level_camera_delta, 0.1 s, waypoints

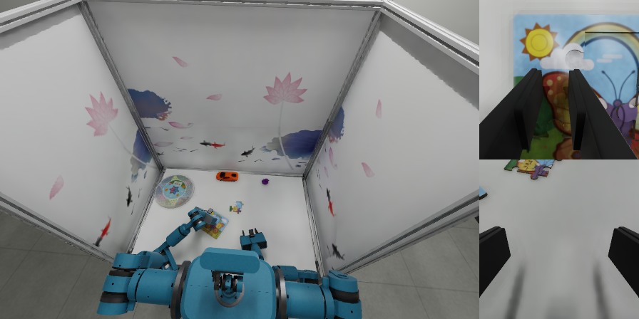R 80 1235 452, -13 63 77, 99 -1 17, 72. L -180 1275 564, 20 92 32, 85 1 -53, 19. Camera 1294, 1 76 65, 100 -1 0

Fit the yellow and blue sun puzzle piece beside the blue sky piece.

R500500500500499500500 L499502501500500500501
